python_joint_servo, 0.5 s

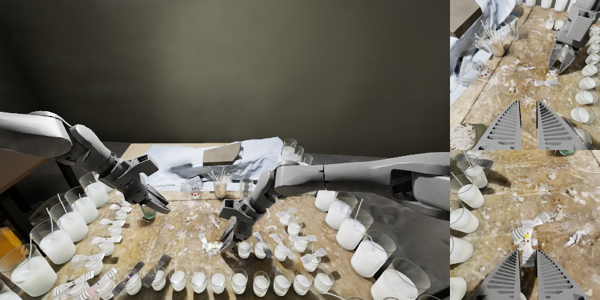R joints 25 -38 -103 -98 47 -38 30, 470 22 19, 1 44 -90, 100 -4 -1, 32. L joints -83 66 157 -107 -66 21 -34, 510 230 177, 21 -46 -87, -91 -42 0, 32. Base. Camera 47 25 678, 87 -1 -50, -1 -100 1
right.servo_j([0.440, -0.670, -1.801, -1.703, 0.819, -0.666, 0.516])
right.gripper.move(0.032)
left.servo_j([-1.451, 1.157, 2.737, -1.873, -1.148, 0.374, -0.588])
left.gripper.move(0.032)
base.move(0.000, 0.000, 0.000)

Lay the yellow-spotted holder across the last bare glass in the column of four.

right.servo_j([0.437, -0.663, -1.807, -1.699, 0.812, -0.668, 0.507])
right.gripper.move(0.027)
left.gripper.move(0.033)
